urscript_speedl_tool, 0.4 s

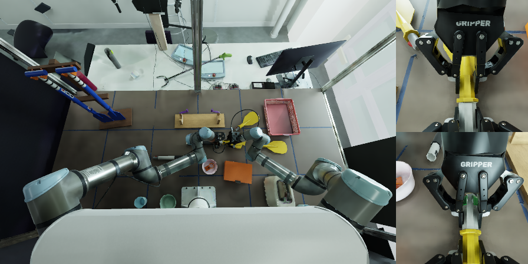R 225 1245 322, -55 83 -1, -2 0 100, 26. L 176 1248 321, 45 90 1, 3 -1 -100, 29. Camera 1276, -1 95 32, 100 1 0

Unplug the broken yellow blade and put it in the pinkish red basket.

speedl(in_tool([-0.061, 0.001, -0.046, 0.00, 0.00, 0.00]), a=5) # right
rq_move(254) # right
speedl(in_tool([0.000, 0.000, 0.000, 0.00, 0.00, 0.00]), a=5) # left
rq_move(254) # left
